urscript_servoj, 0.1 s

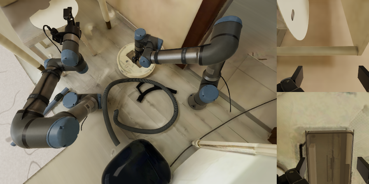R joints -25 -109 -102 -58 90 -157, 365 -11 100, 0 2 -100, -65 76 1, 82. L joints -92 -58 -138 15 95 -91, 416 359 513, 100 6 -1, 1 0 100, 87. Camera -264 13 1038, 34 0 -94, -5 -100 -1
servoj([-0.4389, -1.8967, -1.7853, -1.0132, 1.5775, -2.7327]) # right
rq_move(15) # right
servoj([-1.5987, -1.0088, -2.4081, 0.2665, 1.6601, -1.5862]) # left
rq_move(1) # left

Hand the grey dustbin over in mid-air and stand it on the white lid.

servoj([-0.4468, -1.9013, -1.7875, -1.0102, 1.5873, -2.7504]) # right
